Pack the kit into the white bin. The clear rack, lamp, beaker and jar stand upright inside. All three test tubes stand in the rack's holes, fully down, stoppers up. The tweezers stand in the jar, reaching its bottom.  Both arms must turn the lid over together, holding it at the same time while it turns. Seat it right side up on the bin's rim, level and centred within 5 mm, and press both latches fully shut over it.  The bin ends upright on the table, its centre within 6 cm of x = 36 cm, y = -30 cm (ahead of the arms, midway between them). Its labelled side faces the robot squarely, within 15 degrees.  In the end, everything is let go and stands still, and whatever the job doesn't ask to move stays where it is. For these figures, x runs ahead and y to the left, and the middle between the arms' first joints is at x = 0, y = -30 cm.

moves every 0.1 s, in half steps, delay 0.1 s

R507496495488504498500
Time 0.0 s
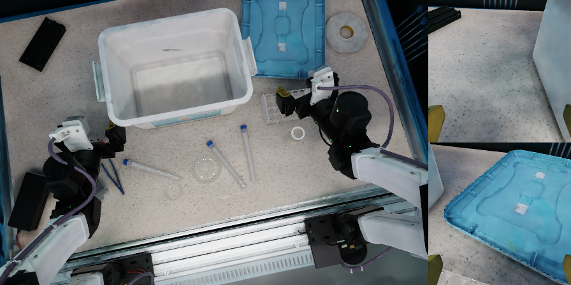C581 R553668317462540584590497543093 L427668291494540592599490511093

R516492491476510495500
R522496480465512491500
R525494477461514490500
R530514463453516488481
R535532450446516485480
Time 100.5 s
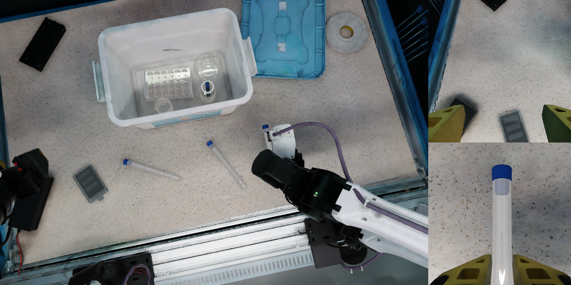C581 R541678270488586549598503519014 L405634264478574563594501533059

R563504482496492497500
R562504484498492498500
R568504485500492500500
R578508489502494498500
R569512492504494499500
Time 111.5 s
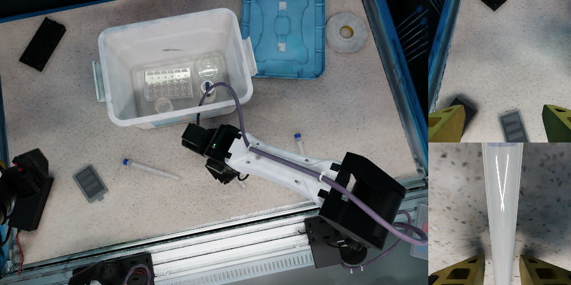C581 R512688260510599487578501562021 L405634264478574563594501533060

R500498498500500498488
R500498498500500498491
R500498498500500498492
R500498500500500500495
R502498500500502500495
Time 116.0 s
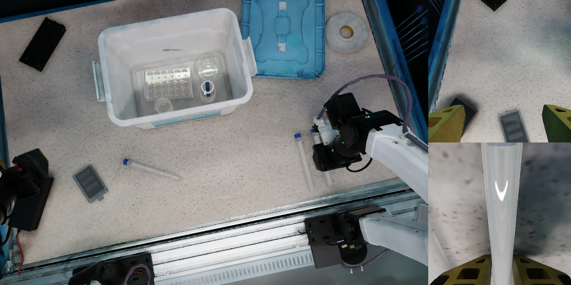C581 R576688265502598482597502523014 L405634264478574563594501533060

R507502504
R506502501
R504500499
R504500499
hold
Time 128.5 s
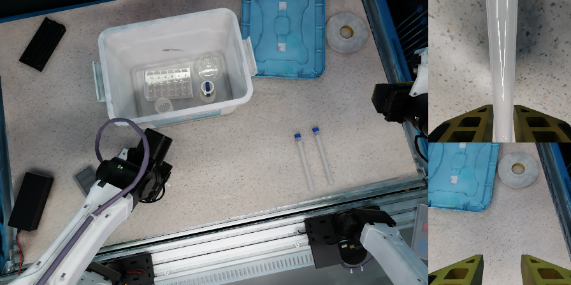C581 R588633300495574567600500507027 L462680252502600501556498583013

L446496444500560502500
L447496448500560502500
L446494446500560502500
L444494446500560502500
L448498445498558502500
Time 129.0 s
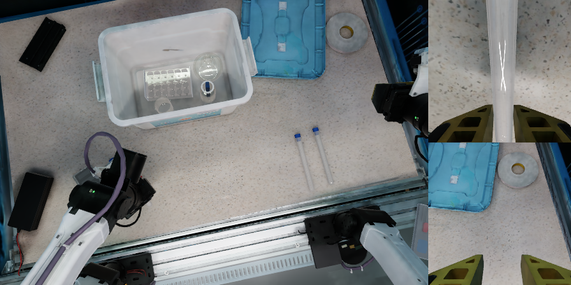C581 R588633300495574567600500507027 L452681242501600501579498562013

L452500445497556504500
L462504454498552502500
L468504459498550502500
L477504473500546502500
L483504482502542500500
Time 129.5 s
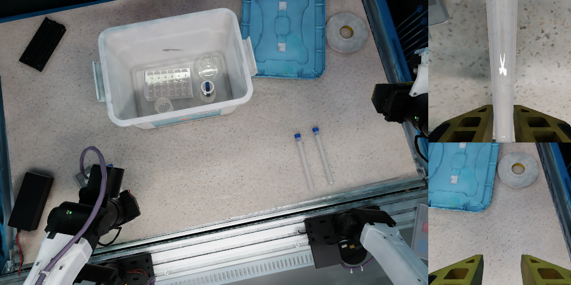C581 R588633300495574567600500507027 L445682235501600500592499540013

L491512496506534501500
L493516507508524500500
L497516516511516498500
L498514518511510498500
L497514514508506500500
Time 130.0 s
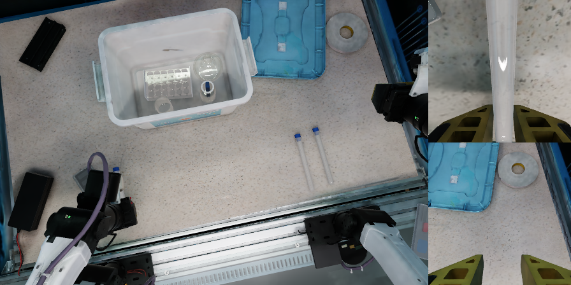C581 R588633300495574567600500507027 L443685233500600500597500525013

L499516506504504499500
L498516502502504500500
L498516502500502500500
L498514502
L497510504
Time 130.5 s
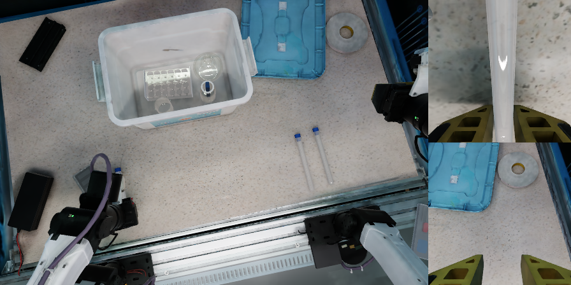C581 R588633300495574567600500507027 L443687232500600498597500524013

L499506506
L498502510
L498502510
L498502510
L498502508
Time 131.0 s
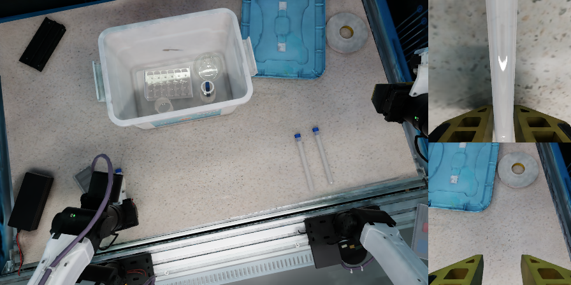C581 R588633300495574567600500507027 L443688231500600498597500524013

L498500508
L499500506
L501498504
hold
hold
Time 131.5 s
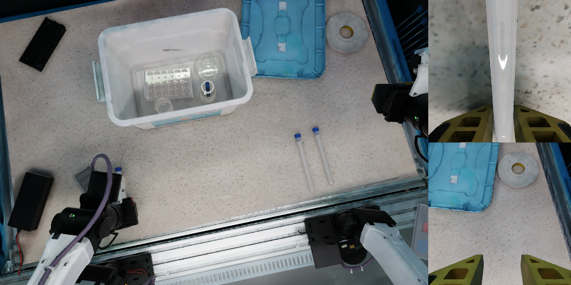C581 R588633300495574567600500507027 L443689232500600499597500523013

hold
L500498500500500500515
L500498500500500500515
L500498500500500500510
hold
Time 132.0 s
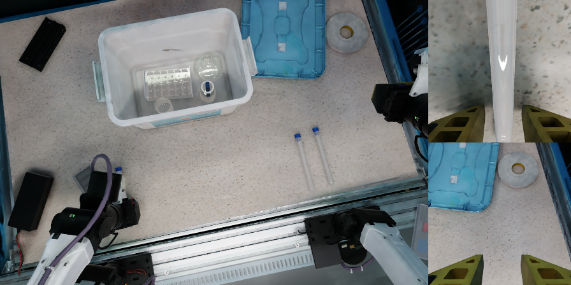C581 R588633300495574567600500507027 L443689232500600500597500523027

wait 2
R471502502496498501500 L500492500
R440504504494496501500 L500484500
R423506507492496500500 L500478500
R422506513490502500500 L499472496
R429504518490510498500 L499468494
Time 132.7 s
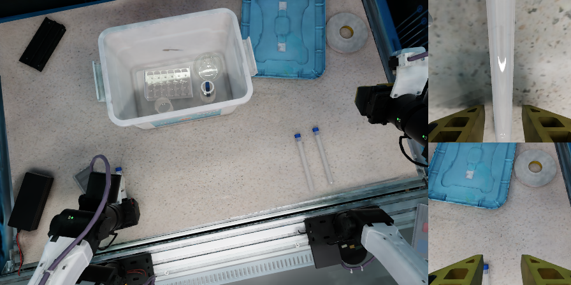C581 R578635299491576564599500513027 L443687232501600501597499523027

R438494522493512496500 L500468492494500501500
R438490522495512497506 L498464481489500502500
R436494522495512497506 L497460473485500501500
R433498519495510497500 L496458469483502503500
R427502516492508498506 L495444493491502502500
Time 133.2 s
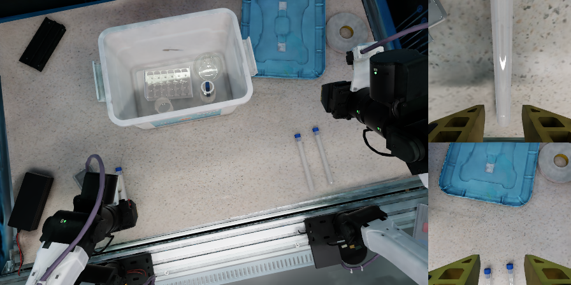C581 R561637301492581558599499515032 L443681231500600499597500523027

R426500514492506498506 L494434517500502502500
R426500514492504498500 L493428533508502502500
R426500512492504498505 L491430545509502504500
R426502512492504498505 L488434549507502504500
R424502511492504498500 L487436554507502506500
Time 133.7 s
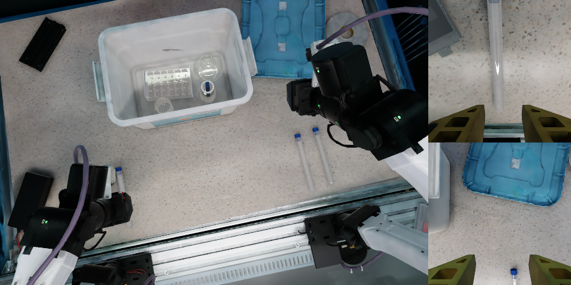C581 R546639302491584553599500517040 L443670238501600506598498522027

R447500510495504497500 L488458538
R447504508495504497500 L486462538501502506500
R443508507493504494500 L483460545501500506500
R429512508493502493500 L481448562503500505500
R447510508493504493500 L484460548
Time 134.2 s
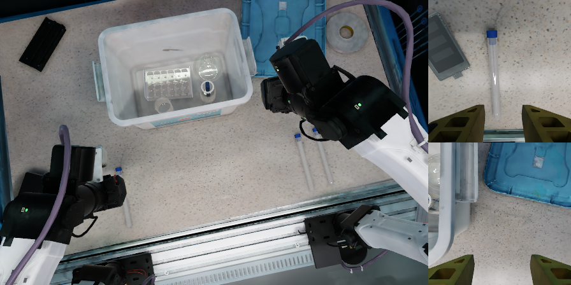C581 R533640302490587549598501519042 L441660249500599513598497521027

R451506510495504495500 L485464546501502504506
R450498516496502497500 L484466550499502506506
R432496521498498500500 L481456565503500507500
R448502514 L484468550
R472506507 L484470548501500504500
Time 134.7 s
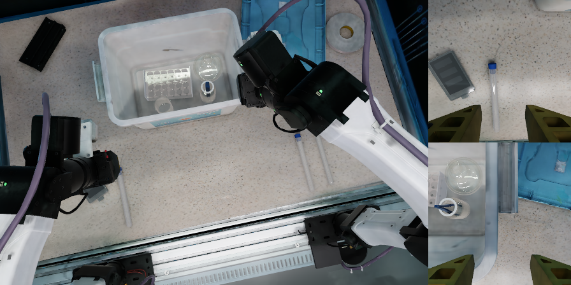C581 R522640304489588547598502521042 L439652262499598519598497521032

R491508502 L483470554501500504500
R493504505 L481460574503500505500
R493504505 L485472556
R493504505 L487476554501500504508
R493506505 L488478559501500504508
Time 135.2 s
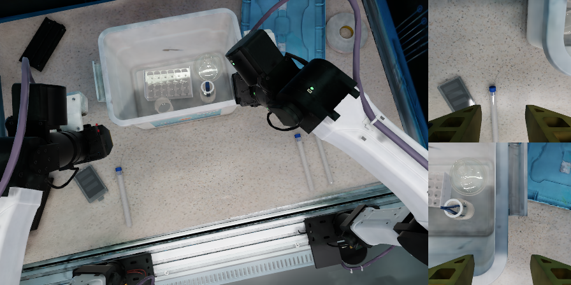C581 R520640305489588546598502521042 L438644274498597524598497520036

R498506502 L488472577503500505500
R500502502 L490480559
L492486560503500505500
L493490566503500505500
L495488585505500505500
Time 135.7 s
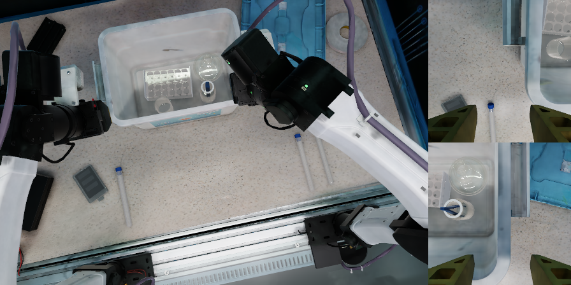C581 R519640305490588546598500520042 L437639287497596528598497520040

L495494566
L497500565503500505505
L500500569505500505505
L502500590509500506500
L500506569507498506500
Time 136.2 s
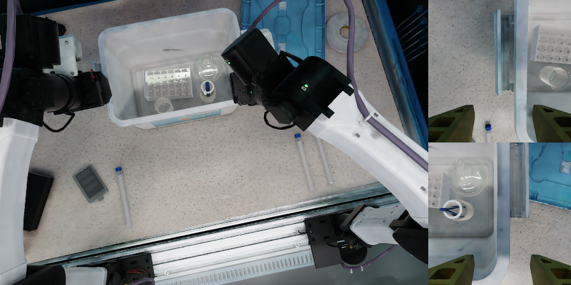C581 R519640305490588546598500520042 L437637300496594533598497520044

L502510572509500506500
L505508576513500505500
L506504589517500506500
L507506585518500504500
L506506569516500503500
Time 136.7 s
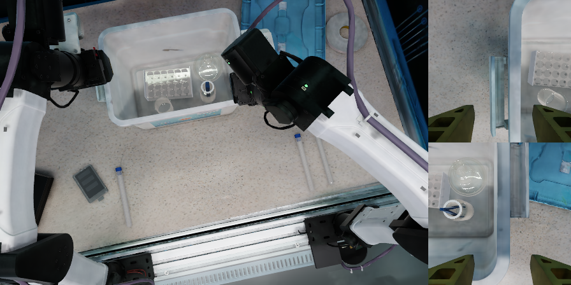C581 R519640305490588546598500520042 L437638311494593537598498520044

L506506562513500505500
L505508558513500505500
L506510558513500505500
L506514552511500504500
L506512552509500504500
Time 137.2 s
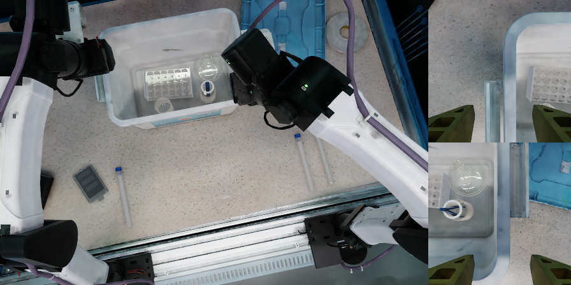C581 R519640305490588546598500520042 L437639317493591541598499520044

L506510552509500504500
L506510550509500504500
L505512546509500504500
L506510542509500504500
L507508538509500504500
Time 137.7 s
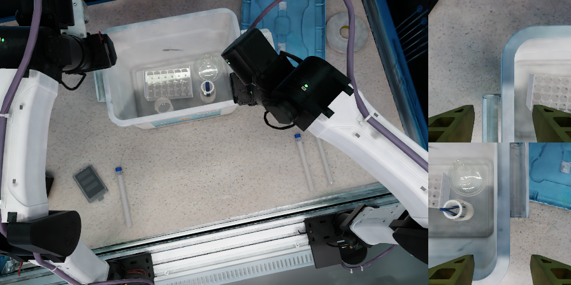C581 R519640305490588546598500520042 L437640320492590542598499520044

L507504534507500504500
L505504534508500502500
L506506532508500502500
L505510527505500503500
L505508524
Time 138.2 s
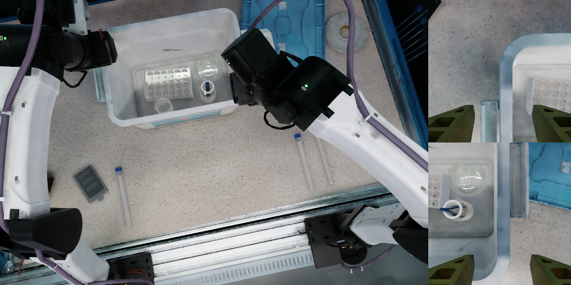C581 R519640305490588546598500520042 L437641323491590544598500520044

L505502517
L502496511
L497492505
L498496502
hold
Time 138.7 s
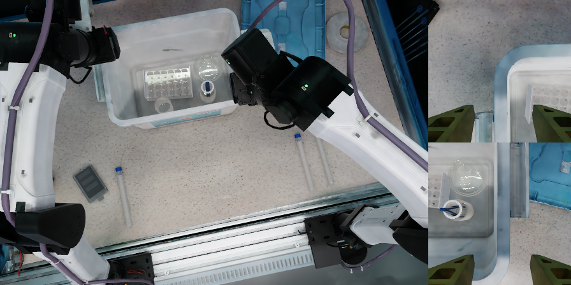C581 R519640305490588546598500520042 L438641325491589545598500519044

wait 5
R496518509 L496518507
R494536517 L494536517
R493546523 L496546522
R495550525 L496556522
R498546522 L497552516
R500540520 L495544513
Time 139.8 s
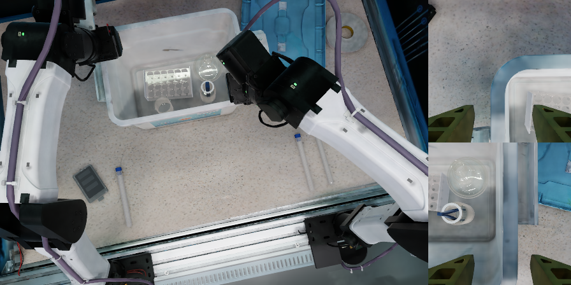C581 R518645307491588546598500520042 L438645328491588546598500519044

R502534519 L496534511
R503532515 L494530509
R504526511 L495526503
R504524509 L494522501
R507520507498500500460 L494520499498500500460
